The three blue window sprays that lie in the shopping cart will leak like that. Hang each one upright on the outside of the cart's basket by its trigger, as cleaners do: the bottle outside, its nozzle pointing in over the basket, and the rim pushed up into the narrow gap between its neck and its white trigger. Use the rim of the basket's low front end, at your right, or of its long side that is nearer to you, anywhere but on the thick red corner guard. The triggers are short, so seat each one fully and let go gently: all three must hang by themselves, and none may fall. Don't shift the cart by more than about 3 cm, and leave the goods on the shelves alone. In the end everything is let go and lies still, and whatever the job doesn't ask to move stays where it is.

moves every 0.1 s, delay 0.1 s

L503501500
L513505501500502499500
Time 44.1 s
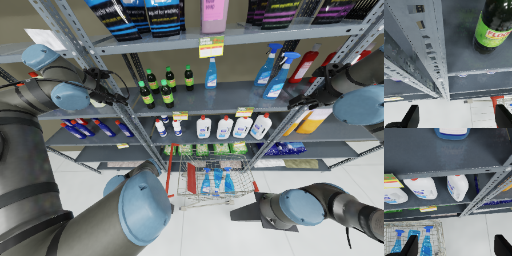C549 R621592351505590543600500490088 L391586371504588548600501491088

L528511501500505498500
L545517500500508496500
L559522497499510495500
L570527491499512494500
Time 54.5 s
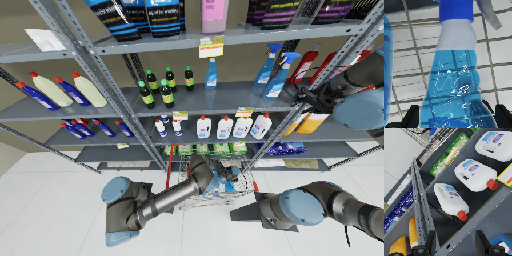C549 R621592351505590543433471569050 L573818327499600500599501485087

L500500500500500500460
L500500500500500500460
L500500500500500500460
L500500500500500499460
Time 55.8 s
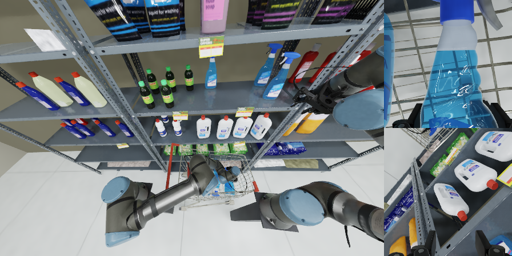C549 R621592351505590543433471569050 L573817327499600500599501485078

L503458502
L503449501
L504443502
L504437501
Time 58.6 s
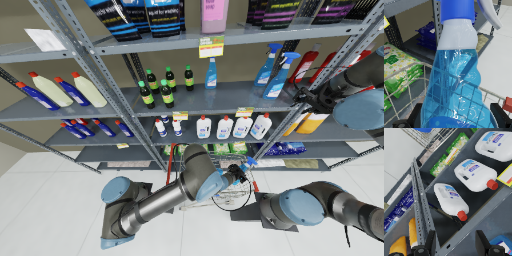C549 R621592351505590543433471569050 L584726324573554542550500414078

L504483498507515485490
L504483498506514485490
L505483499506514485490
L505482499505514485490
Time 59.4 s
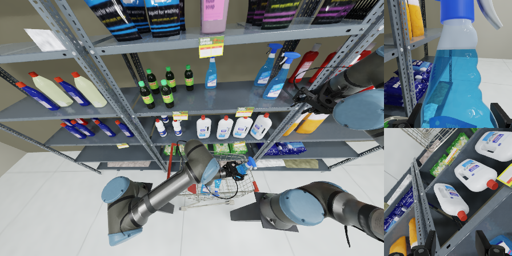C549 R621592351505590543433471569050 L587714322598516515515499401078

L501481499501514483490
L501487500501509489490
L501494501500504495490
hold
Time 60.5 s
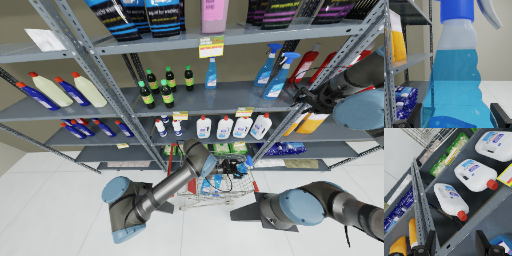C549 R621592351505590543433471569050 L587709322600499501501499400078

R489519503495495500500
R461568506481482500500
R429629499464466500500
R443603496471473500500
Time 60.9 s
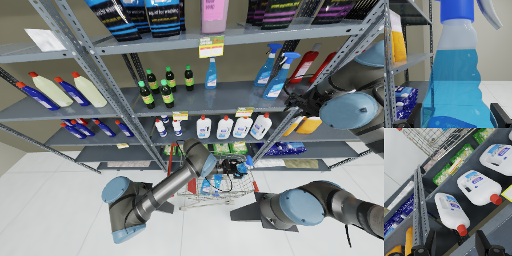C549 R613606352500595531425480563050 L587709322600499501501499400078

R441614473467470502500
R443617449464468505500
R451604452467471504500
R468574449474479505500
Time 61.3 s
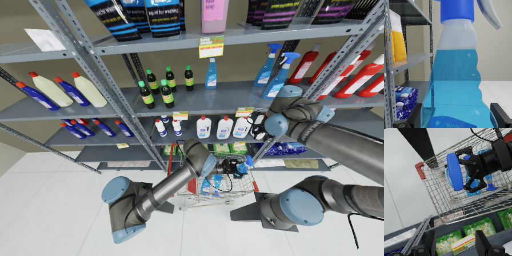C549 R591650340493599484405499532050 L587709322600499501501499400078

R482545462482487503500
R485539466485489503500
R496508492496497501500
hold
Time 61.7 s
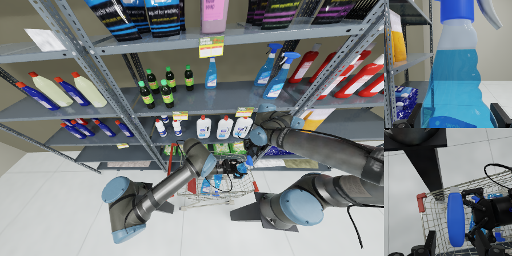C549 R584666328494593463401500516050 L587709322600499501501499400078

hold
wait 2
L501495501
L501490502500501500490
L502483503
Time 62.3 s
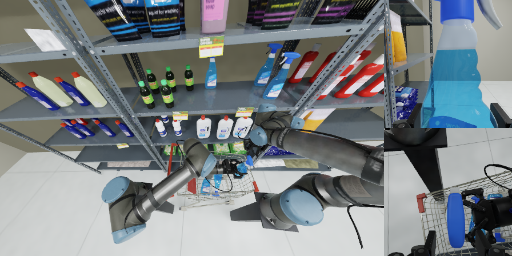C549 R584666328494593463401500516050 L587708322600499501500499400078

L502481504500502500490
L502478506
L501477508500502500490
L501479508
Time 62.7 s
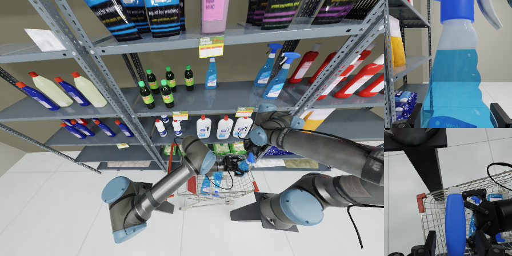C549 R584666328494593463401500516050 L588701324600499499499499400078

L501481507
L501487505
L500490504
L500495502
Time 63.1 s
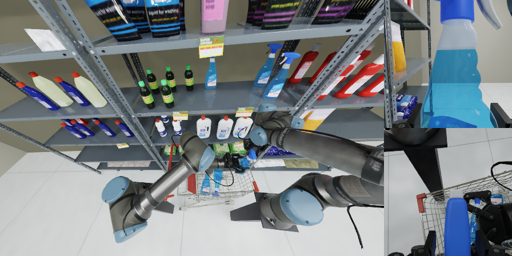C549 R584666328494593463401500516050 L589694326600499498498499400078

L500497501
hold
hold
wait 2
R500500500500500500460
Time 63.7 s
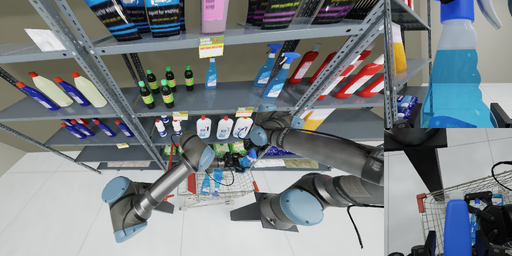C549 R584666328494593463401500516050 L589693327600499498498499400078

R500500500500500500460
R500500500500500500460
R500500500500500500466
R500500500500500500470
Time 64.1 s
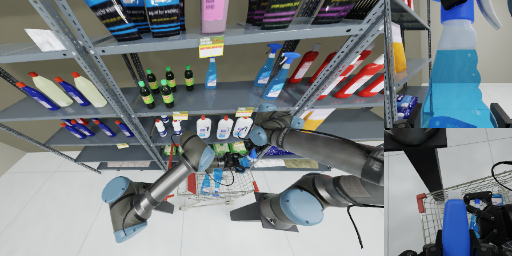C549 R584666328494593463401500516030 L589693327600499498498499400078

R500500500500500500470
R500500500500500500470
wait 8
L500500500500500500514
L500500500500500500509
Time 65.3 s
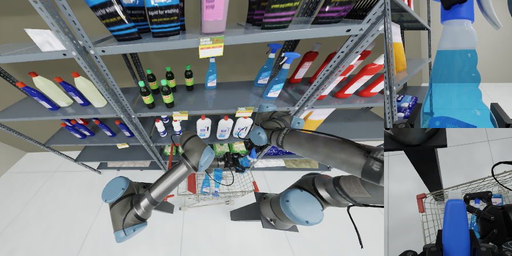C549 R584666328494593463401500516030 L589693327600499498498499400078

L500500500500500500509
L500500500500500500507
hold
hold
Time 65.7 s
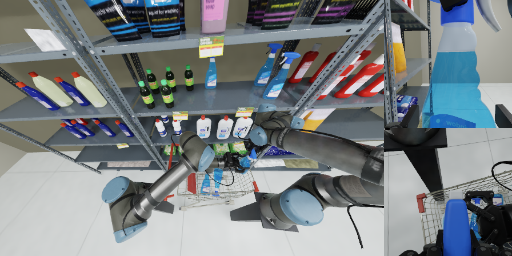C549 R584666328494593463401500516029 L589693327600499498498499400087

hold
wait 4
L491491500
L482482501
L474474501
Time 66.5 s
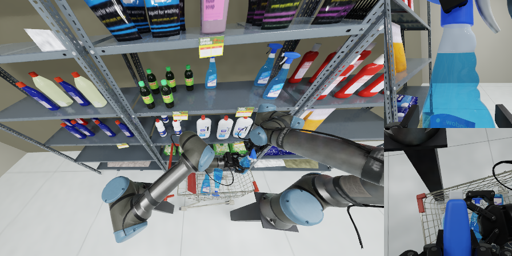C549 R584666328494593463401500516029 L587692327600499498498499400087

L475474501
L475474501
L475474501
L484483501
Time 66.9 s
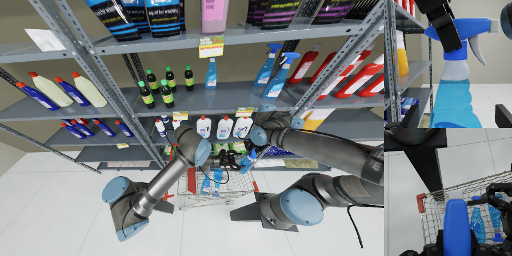C549 R584666328494593463401500516029 L578682327600499498498499400087

L493492500
hold
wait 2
R502503505501504500490
R509509517503514500490
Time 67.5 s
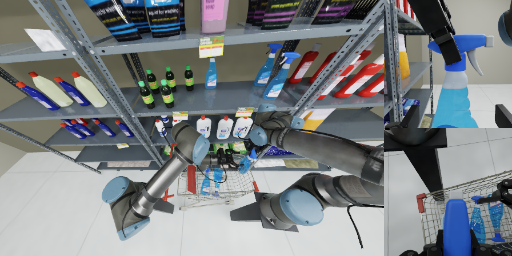C549 R584666328494593463401500516029 L575679327600499498498499400087

R521517535504528500490
R537525548505541501490
R553530556506549501490
R567533555507553502490
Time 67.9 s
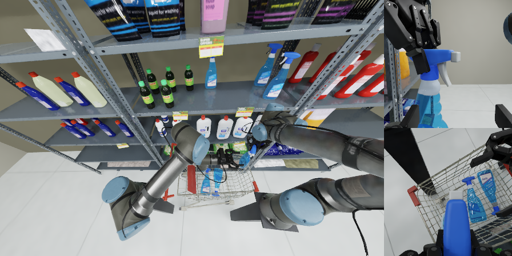C549 R592672341481594473414497550029 L575679327600499498498499400087

R577532547507552502490
R577529536506548502490
R567523523505538502490
R545515512502525502490
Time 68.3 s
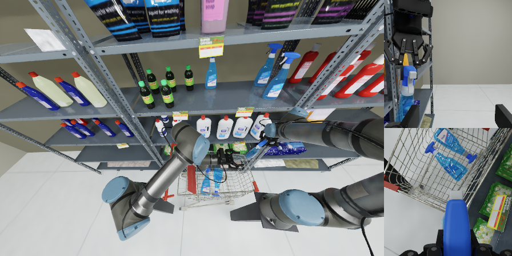C549 R619683357469595497460489591029 L575679327600499498498499400087

R521507505501511501490
R504502502
hold
hold
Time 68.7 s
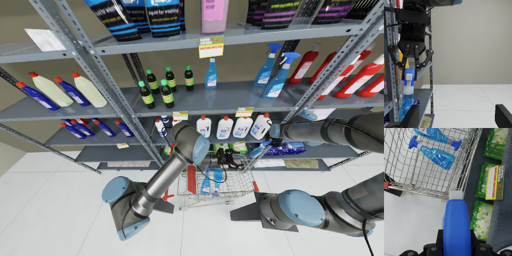C549 R627686359468595504475488596029 L575679327600499498498499400087

hold
R500506501
R498522505499503501490
R496544509497505502490
R493566510495508503490
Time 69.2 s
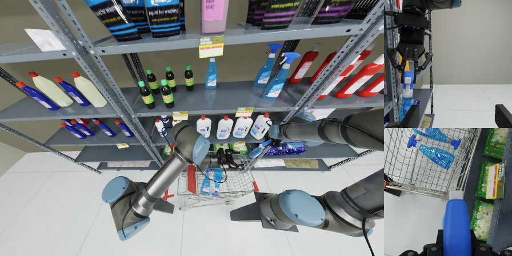C549 R627691360467594504476488596029 L575679327600499498498499400087

R491580507494509504490
R488587501493510504490
R487586493493510504490
R487578488494509503490
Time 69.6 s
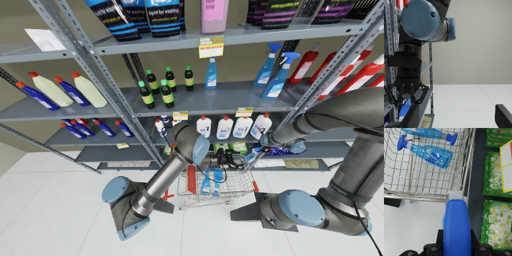C549 R623719362463593501488495599029 L575679327600499498498499400087

R489562486495507502490
R492540488497504502490
R497518494
R499505499
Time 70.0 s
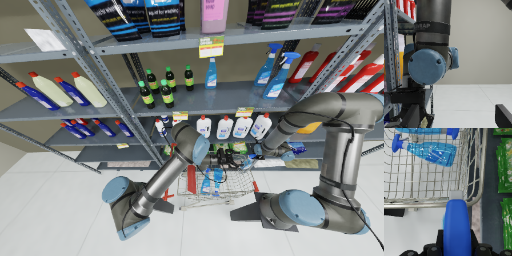C549 R620739358461592498496500600029 L575679327600499498498499400087

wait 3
R498502497
R496504495
R493506496
R492506498
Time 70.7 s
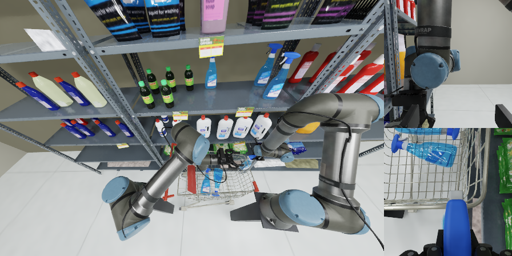C549 R619741357461592499496500600029 L575679327600499498498499400087

R492506499
R494507499
R495507500
R496507500
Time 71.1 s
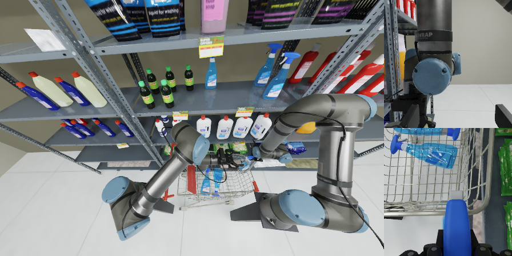C549 R616743356461592499496500600029 L575679327600499498498499400087

R496507500
R497507500
R498505500
R499504501
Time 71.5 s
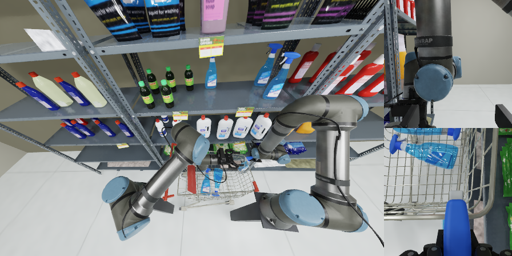C549 R615745356460592499496500600029 L575679327600499498498499400087

R499504501
R499504501
R500500500
R500500500
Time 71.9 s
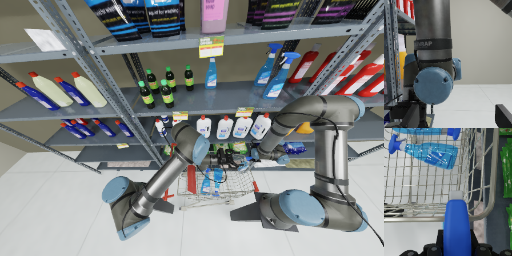C549 R614747356460592499496500600029 L575679327600499498498499400087

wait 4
R502500501
R503499502
R502501501
R500502501
R498503501
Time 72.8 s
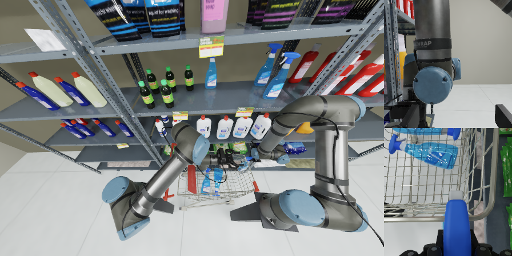C549 R615747357460592498496500600029 L575679327600499498498499400087

R498503500
R498503500
R498503500
R498503500
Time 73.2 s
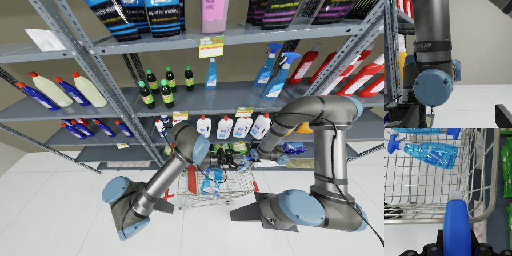C549 R614748357461592499496500600029 L575679327600499498498499400087

R499502500
R499502500
R499502500
R499503500
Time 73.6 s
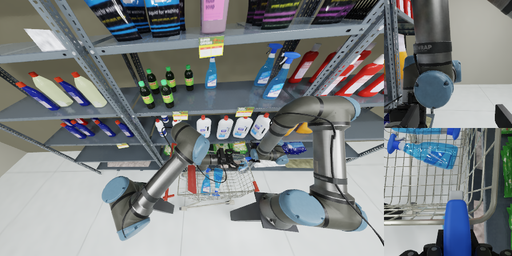C549 R614748357460592499496500600029 L575679327600499498498499400087

R500500500
R500500500
hold
hold
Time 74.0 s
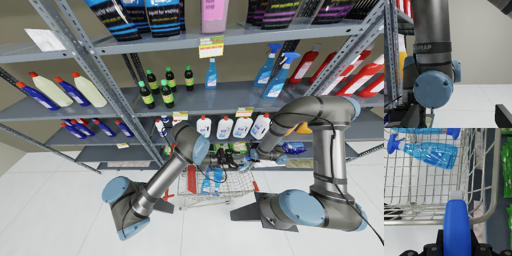C549 R614748357460592499496500600029 L575679327600499498498499400087

R500500500500500500521
R500500500500500500521
R500500500500500500521
R500500500500500500515
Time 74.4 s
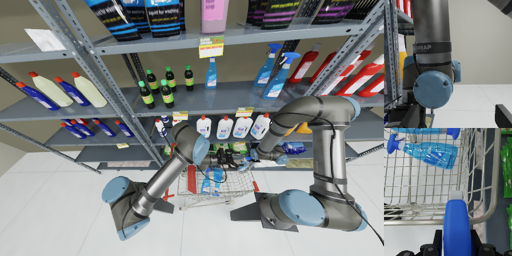C549 R614748357461592499496500600041 L575679327600499498498499400087

hold
hold
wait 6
R502495500
R505489500
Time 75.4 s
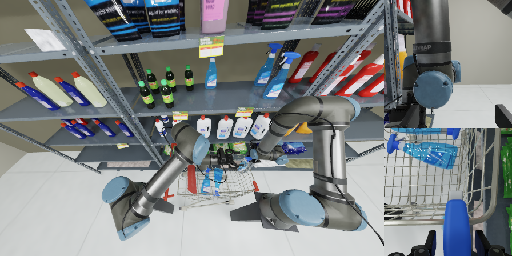C549 R614748357461592499496500600050 L575679327600499498498499400087

R510477500
R514469500
R513464495
R510465489
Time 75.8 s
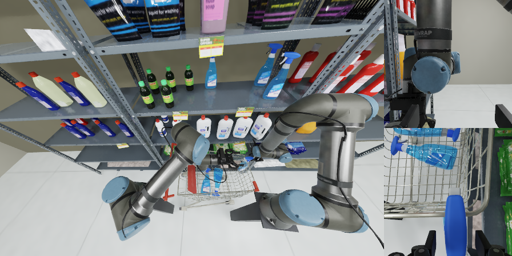C549 R617740357460592499496500600050 L575679327600499498498499400087

R507465483
R506464481
R505462477
R504462474
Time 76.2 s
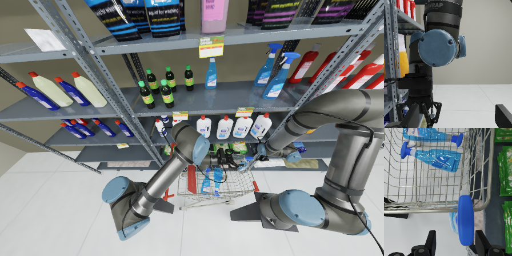C549 R620727351460592499496500600050 L575679327600499498498499400087

R503461470
R502461469
R501475479
R500489491
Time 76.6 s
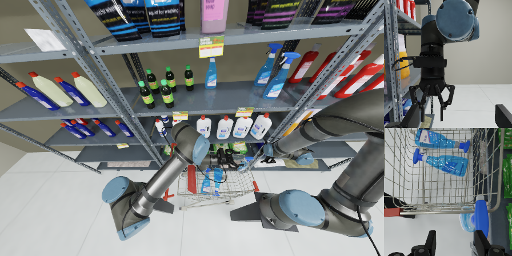C549 R621714341460592499496500600050 L575679327600499498498499400087

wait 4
L500501501500500501500
L501503502502499502500
L503507504505498505500
L504511506509497507500
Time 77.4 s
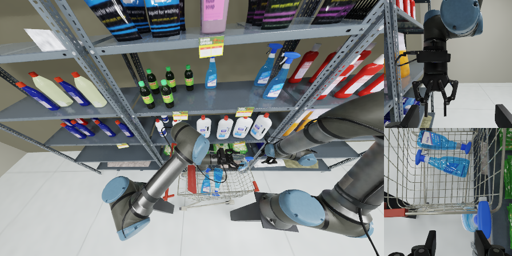C549 R621712340460592499496500600050 L575680328600501498498501400087

L504515506512497510500
L503519507514497512500
L501523506516497514500
L499526506518498516500
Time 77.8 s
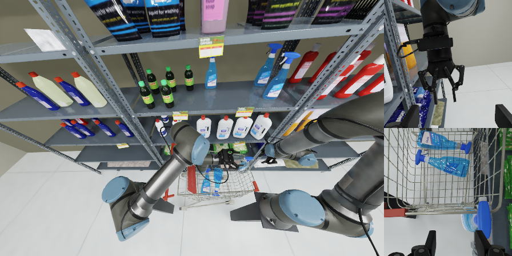C549 R621712340461592499496500600050 L576686330599514503501515401087

L497529504519500518500
L494531503519502519500
L491533501519504520500
L488533499519505520500
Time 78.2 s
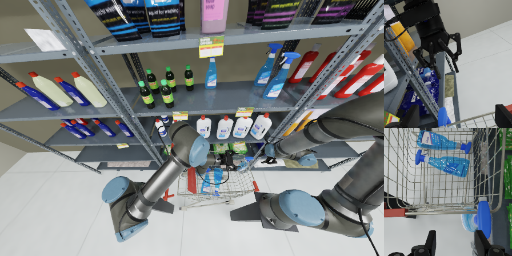C549 R621712340461592499496500600050 L575697331594534508495538407087

L486532497518506519500
L485529496515507518500
L485526496513507516500
L486521496511507514500
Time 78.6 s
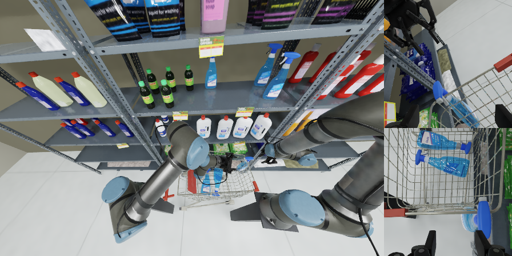C549 R621712340461592499496500600050 L570708331584553511477553418087

L489516496508506510500
L493509497505504506500
L497504499502501502500
hold
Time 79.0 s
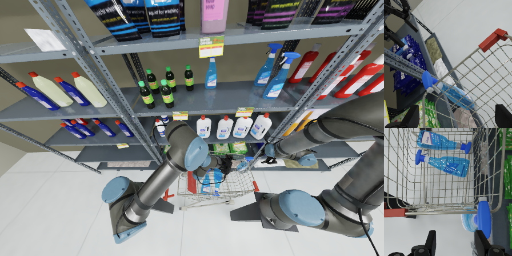C549 R621712340461592499496500600050 L566713329578562511465557425087

hold
hold
hold
L500505500501501502500
L500514501503502504500
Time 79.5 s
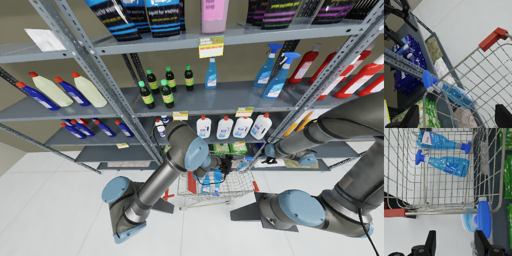C549 R621712340461592499496500600050 L566713329578562511465557426087

L500528503506505508500
L500543505508508512500
L499555505510511516500
L496566504512514519500
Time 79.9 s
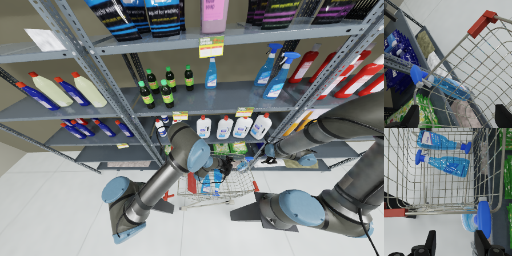C549 R621712340461592499496500600050 L566724330571569511454558433087

L492573503514517521500
L488579502514520524500
L484581499513523525500
L480581497512525526500
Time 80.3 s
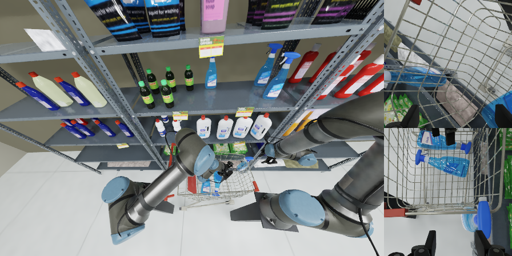C549 R621712340461592499496500600050 L563751331552585510426551455087

L476578495510527525500
L473573494509527525500
L471567493507527523500
L471559493505526521500
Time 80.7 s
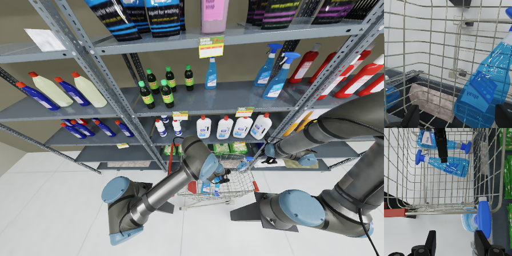C549 R621712340461592499496500600050 L554778330526596509404527489087

L473550493503523519500
L477540494502519516500
L482529495501515512500
L489518497500509507500
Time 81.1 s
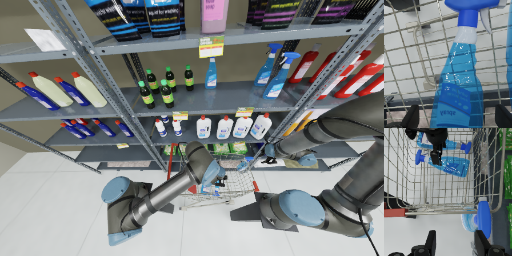C549 R621712340461592499496500600050 L545796327506599508402504517087

L495508499500504503500
L499502500
hold
hold
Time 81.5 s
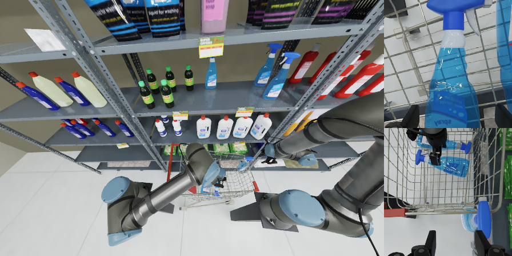C549 R620712340461592499496500600050 L543799327502600508403500523087

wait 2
R499499501501498500500
R495495503501494499500
R488490506501486499500
R481483509501479498500
R475477510501472498500
R470470510502466497500
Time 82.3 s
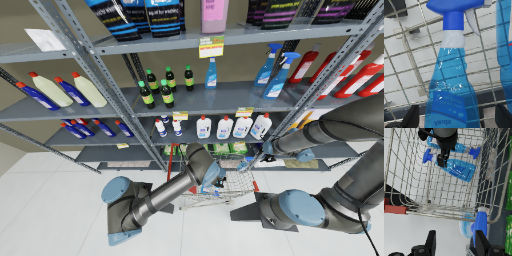C549 R616708342463592492477499597050 L543799327502600508403500523087

R465464508502461497500
R462459504502458497500
R460454499501455498500
R461450494501453498500
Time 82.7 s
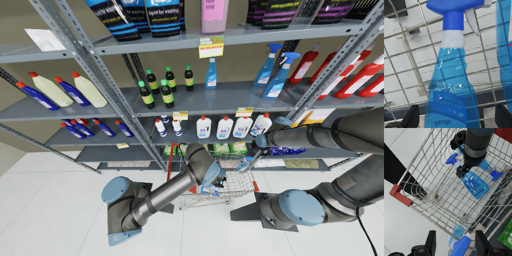C549 R603695343473594478434499575050 L543799327502600508403500523087

R462446490500453499500
R466445484500454499500
R470446481499455500500
R475448478498457500500
